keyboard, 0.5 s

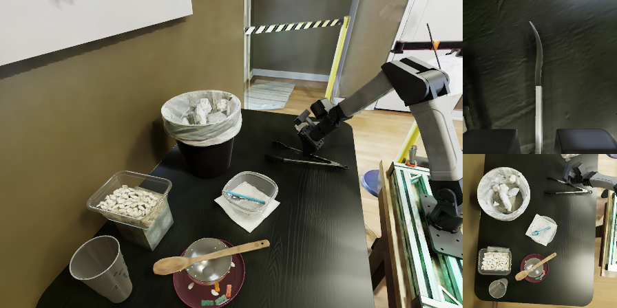R 294 615 791, -48 82 32, 58 2 82, 5. Camera 637, -2 61 80, 100 4 0

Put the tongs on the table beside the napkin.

> x5
